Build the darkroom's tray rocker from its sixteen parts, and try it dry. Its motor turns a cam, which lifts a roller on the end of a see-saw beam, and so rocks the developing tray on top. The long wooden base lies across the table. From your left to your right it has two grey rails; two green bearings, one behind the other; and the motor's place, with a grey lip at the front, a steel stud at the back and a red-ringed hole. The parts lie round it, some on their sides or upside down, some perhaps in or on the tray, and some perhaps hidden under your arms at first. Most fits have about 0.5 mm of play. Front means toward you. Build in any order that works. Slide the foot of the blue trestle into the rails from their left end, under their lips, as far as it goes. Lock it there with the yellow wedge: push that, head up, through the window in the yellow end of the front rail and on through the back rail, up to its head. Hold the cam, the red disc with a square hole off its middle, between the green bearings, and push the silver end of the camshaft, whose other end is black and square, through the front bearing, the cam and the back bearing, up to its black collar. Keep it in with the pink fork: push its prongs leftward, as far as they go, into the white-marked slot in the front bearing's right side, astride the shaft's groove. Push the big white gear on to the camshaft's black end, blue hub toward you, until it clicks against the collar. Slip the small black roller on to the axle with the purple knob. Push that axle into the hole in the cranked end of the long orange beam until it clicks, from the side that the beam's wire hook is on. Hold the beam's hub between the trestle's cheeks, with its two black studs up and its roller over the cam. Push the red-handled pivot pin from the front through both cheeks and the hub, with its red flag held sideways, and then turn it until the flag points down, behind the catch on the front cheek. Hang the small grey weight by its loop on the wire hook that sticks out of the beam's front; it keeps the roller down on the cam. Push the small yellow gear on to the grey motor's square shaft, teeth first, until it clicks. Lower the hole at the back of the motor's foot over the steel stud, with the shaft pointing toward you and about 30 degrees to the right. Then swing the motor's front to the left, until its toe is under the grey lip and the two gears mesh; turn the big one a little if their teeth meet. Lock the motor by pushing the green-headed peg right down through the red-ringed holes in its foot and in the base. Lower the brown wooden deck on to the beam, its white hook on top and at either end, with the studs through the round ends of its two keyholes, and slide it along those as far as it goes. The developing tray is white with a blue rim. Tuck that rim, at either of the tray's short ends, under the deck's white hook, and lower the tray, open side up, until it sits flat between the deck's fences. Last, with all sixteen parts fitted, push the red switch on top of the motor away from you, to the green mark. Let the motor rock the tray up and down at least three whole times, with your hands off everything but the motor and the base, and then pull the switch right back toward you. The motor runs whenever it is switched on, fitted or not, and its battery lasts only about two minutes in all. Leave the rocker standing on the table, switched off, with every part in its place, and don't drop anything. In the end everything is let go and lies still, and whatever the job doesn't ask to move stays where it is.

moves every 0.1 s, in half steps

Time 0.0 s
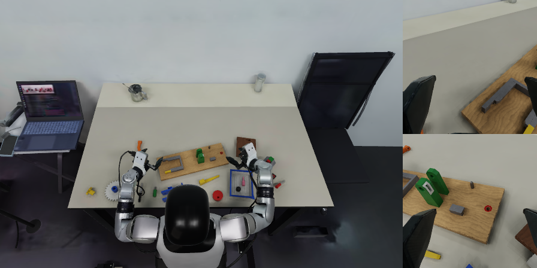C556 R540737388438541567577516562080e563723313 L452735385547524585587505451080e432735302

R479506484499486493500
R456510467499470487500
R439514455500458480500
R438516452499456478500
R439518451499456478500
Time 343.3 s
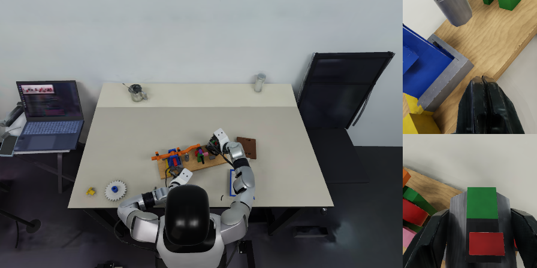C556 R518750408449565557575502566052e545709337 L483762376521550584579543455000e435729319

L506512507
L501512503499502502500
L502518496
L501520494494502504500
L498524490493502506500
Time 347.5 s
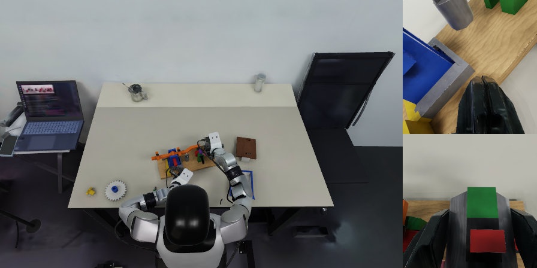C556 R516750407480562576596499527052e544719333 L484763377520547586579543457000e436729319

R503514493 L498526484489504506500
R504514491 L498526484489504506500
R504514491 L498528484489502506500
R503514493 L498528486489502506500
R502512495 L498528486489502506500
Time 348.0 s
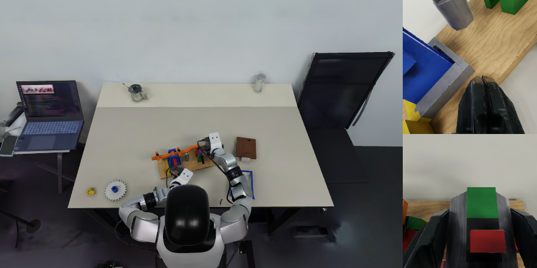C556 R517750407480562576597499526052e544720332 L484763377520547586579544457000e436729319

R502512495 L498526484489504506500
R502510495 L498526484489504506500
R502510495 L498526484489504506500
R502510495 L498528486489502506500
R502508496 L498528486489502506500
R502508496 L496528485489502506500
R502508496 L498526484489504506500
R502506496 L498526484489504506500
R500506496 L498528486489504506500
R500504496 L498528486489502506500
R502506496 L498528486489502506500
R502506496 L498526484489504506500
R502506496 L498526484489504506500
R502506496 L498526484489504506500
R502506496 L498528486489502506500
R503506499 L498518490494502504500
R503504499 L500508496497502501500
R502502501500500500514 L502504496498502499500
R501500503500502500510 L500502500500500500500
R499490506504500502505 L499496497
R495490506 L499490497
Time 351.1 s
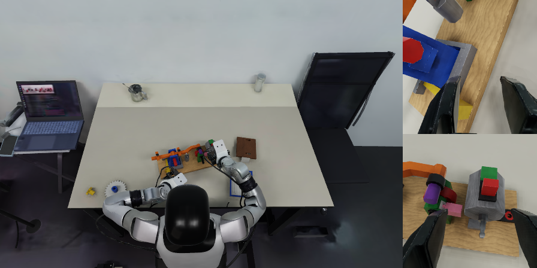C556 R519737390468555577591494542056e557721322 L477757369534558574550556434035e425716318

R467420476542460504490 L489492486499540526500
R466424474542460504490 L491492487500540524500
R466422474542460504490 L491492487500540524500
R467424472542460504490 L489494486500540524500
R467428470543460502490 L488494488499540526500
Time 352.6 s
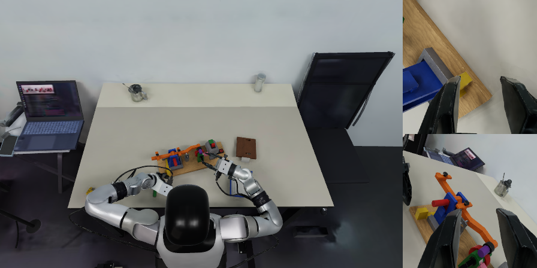C556 R506715369413509548539453579032e568719307 L467754358541584535454552428035e418695314

R479464453542460499500 L477496492501538527500
R479468453542460499500 L475494493499538526500
R478472453541458497500 L475494491499536526500
R478478451541458497500 L475494491498536528500
R485482465529472498500 L475494493500536529500
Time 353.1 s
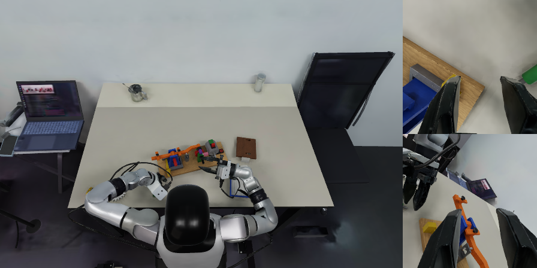C556 R501711360403500522517434573032e565722310 L462754354531593521424538447035e418693314

R493486477521484498500 L475494493500538529500
R497488488512492499500 L477496492499538526500
R496488489512494499500 L477496492499538526500
R496486489512494499500 L477494492499536526500
R496486489512494499500 L477494492499536526500
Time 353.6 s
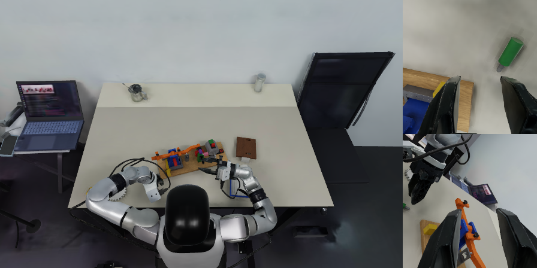C556 R501711359402499519514431571032e564722310 L457753351517598512406520472035e419692316

R497488492509496500500 L479494493499536526500
R498492495 L479496493498538528500
R499496497 L484502497499528522500
L487510501501518513500
L489512504502512510500e502514505
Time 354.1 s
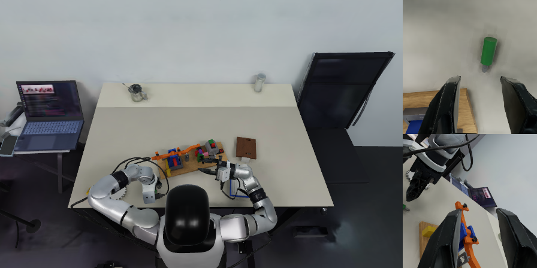C556 R501710358402499517513429569032e564722310 L454754349505600508400505493035e421692318

L491514505501510507500
L496510509504510506500
L496506514506510507500
L498504510502506505500
L499500508
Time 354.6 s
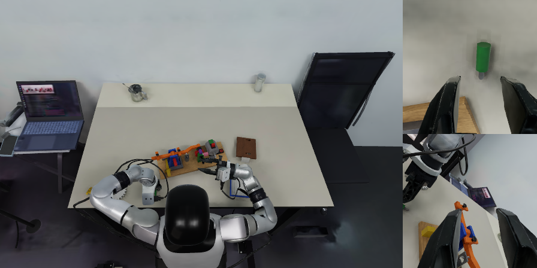C556 R501710358402499518513429569032e564722310 L453757348501600508400501501035e421694319

L499498508
L499498508
L500498509
L501496507
L502496505
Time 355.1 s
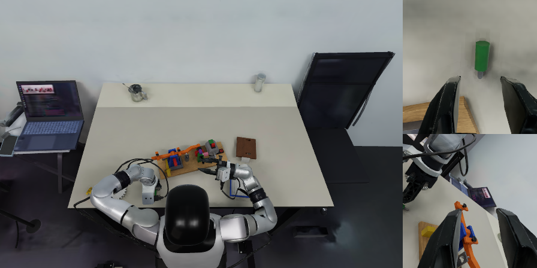C556 R501710358402499518513429569032e564722310 L452757349500600508400500501035e421694320

L500498504
hold
hold
hold
hold
L499516502
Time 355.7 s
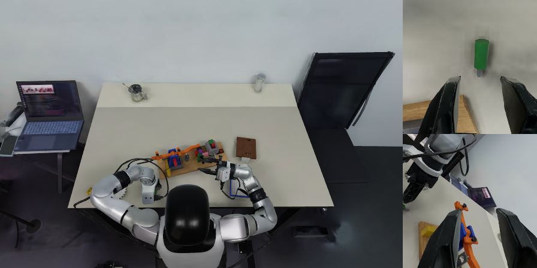C556 R501710358402499518513429569032e564722310 L452757349500600508400500501035e421694320

L497530503502500501500
L497534503
L495530502
L497526503
L495524502
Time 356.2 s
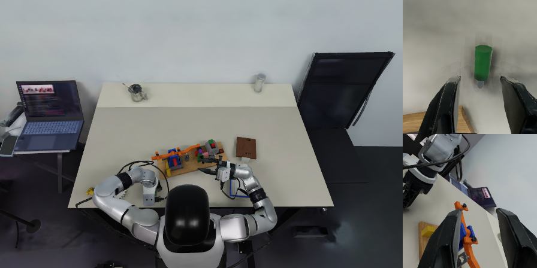C556 R501710358402499518513429569032e564722310 L452763350500600509400500501035e422697321

L497522501
L498514499
L498514499
L498516499
L498520499
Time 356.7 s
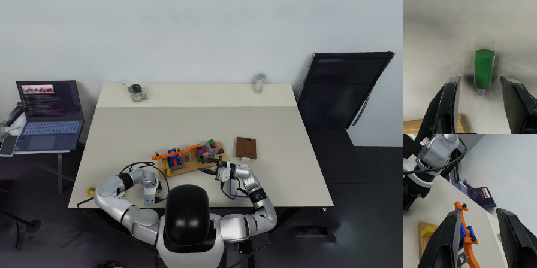C556 R501710358402499518513429569032e564722310 L452767350500600509400500501035e422699322

L498514499
L496508498
L496506498
L496506498499500502465
L496506498499498502465
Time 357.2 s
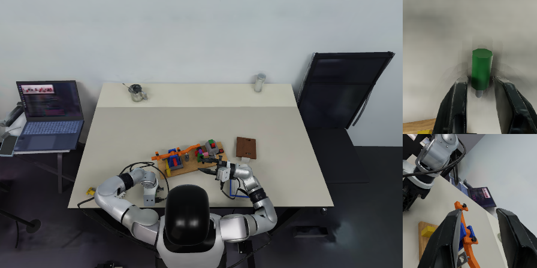C556 R501710358402499518513429569032e564722310 L451767351499600510400499501022e423699322

L502504495498500499478
L503504493498500499486
L502504495498500499486
L501504494497500501486
L501506494
L500506496
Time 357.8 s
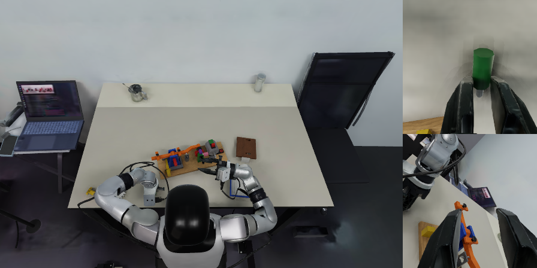C556 R501710358402499518513429569032e564722310 L451767351498599510400498500014e423699322

L500504496
L501504494
L501504492
L501504494
L500504496
L500506496
L501504494
L501504494
L501504494
L501504494
L501504494
L509468495495496491490
L514430498493492486490
L526420501490486474490
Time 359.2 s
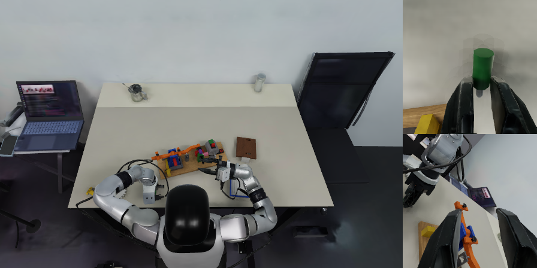C556 R501710358402499518513429569032e564722310 L453761352503600508400503497014e422696321

L536432503487484466490
L540446505484482462490
L539446511485480460490
L539446511486480458490
L538444513486480458490
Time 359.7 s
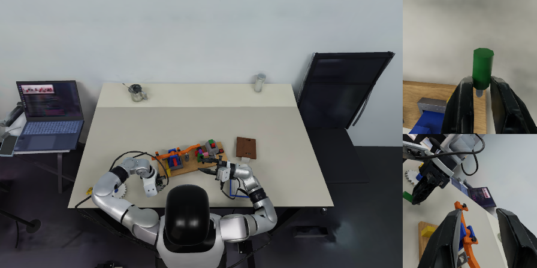C556 R501710358402499518513429569032e564722310 L460750352528596499406528482014e422693321

L540442514488480459490
L542442514488480459490
L541444512488480459490
L540444514488480459490
L540442514488480459490
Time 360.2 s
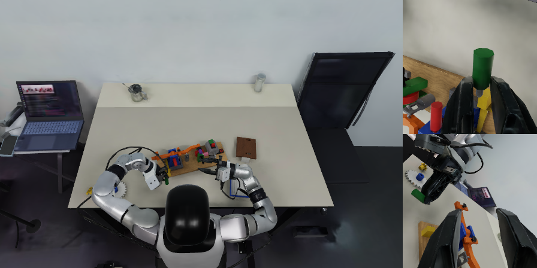C556 R501710358402499518513429569032e564722310 L469740355554584496421550464014e422693321

L540442514486480458490
L540440514486482458490
L540442514486480458490
L538442513488480459490
L538442513488480459490
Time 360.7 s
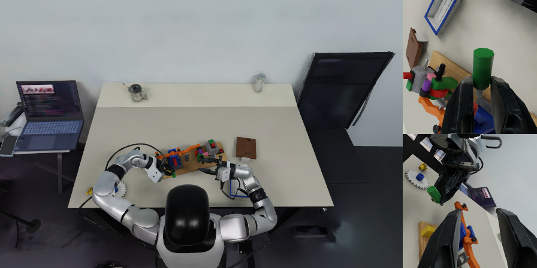C556 R501710358402499518513429569032e564722310 L477730358576565498444564447014e422693321

L538440513488480459490
L537438515486478458490
L537438515486478458490
L536436516488480457490
L535450514492484468490
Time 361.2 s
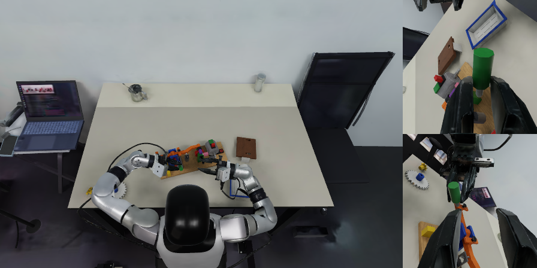C556 R501710358402499518513429569032e564722310 L485720360591541505472569434014e422694321

L532464512495490478490
L528476506498494486490e501512503
L524478506499496487490e501512503
L520478505500496489490
L520478505503498493490
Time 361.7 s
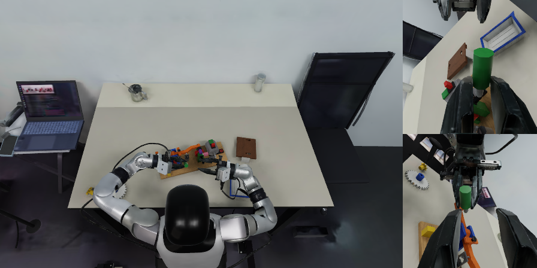C556 R501710358402499518513429569032e564722310 L490717362594533508482569429014e422696322

L518482504501498492490
L518482504501498492490
L514484502502500495490
L508486501
L504486500
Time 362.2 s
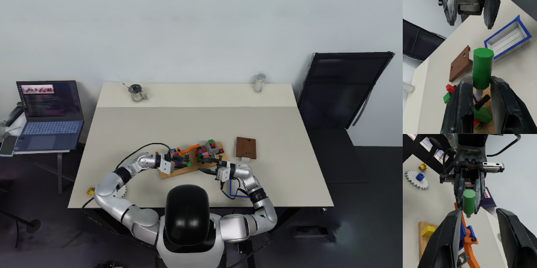C556 R501710358402499518513429569032e564722310 L492717362595531509485568428014e423696322

L503484499
L503484499
L503486499
L500490500
L499492502
